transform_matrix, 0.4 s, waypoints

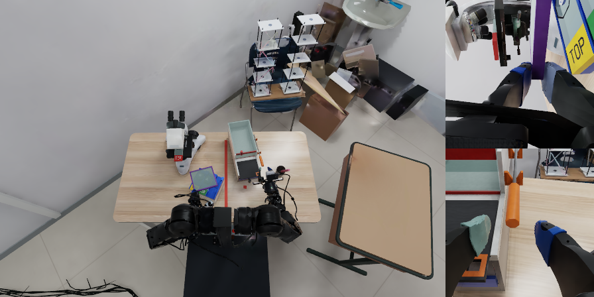R 352 -213 142, 97 17 -18, 18 -98 0, 39. L 216 172 150, 98 12 -17, -17 -3 -99, 9. Camera -167 -11 1354, 47 2 -88, 1 -100 -2
right matrix: 0.180 0.175 0.968 0.352 0.036 -0.984 0.172 -0.213 0.983 0.004 -0.183 0.142; gripper: 0.039
left matrix: 0.124 -0.166 0.978 0.216 -0.992 -0.025 0.122 0.172 0.004 -0.986 -0.168 0.150; gripper: 0.009

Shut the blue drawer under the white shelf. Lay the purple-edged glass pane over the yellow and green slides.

right matrix: 0.180 0.176 0.968 0.352 0.035 -0.984 0.172 -0.213 0.983 0.003 -0.183 0.142; gripper: 0.040
left matrix: 0.128 -0.157 0.979 0.212 -0.992 -0.031 0.125 0.177 0.011 -0.987 -0.160 0.148; gripper: 0.000
